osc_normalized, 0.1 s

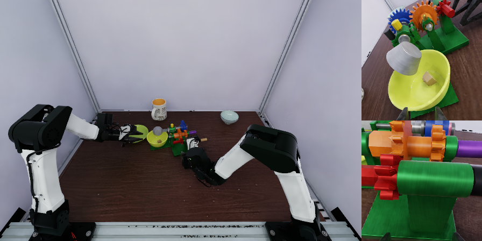R 345 -38 39, 88 28 -38, 31 -95 2, 58. L 405 205 87, 25 -91 -33, -89 -9 -44, 26. Camera -171 6 665, 77 -1 -63, 0 -100 1

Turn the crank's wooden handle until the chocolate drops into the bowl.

[0.024, 0.002, -0.011, -0.001, -0.002, -0.008, -0.23, 0.000, 0.000, 0.000, 0.000, 0.000, 0.000, 0.47]
